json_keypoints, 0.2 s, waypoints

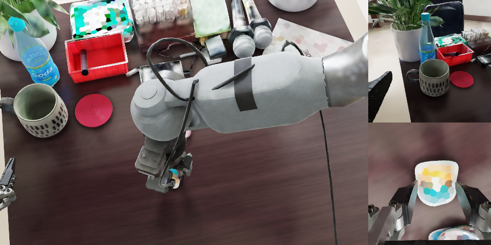R 398 27 13, 0 0 -100, 47 88 0, 48. L 419 336 233, 92 -25 -28, -26 -97 2, 100. Camera 107 54 908, 41 -8 -91, -19 -98 0
{"right": {"points": [397.4, 27.9, 133.4, 382.0, -2.4, 13.4, 413.6, 57.3, 13.3]}, "left": {"points": [308.2, 366.1, 267.3, 403.5, 277.4, 234.6, 434.7, 393.7, 231.6]}}

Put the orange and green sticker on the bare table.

{"right": {"points": [397.4, 29.0, 133.2, 379.4, -6.9, 13.2, 416.8, 64.0, 13.2]}}
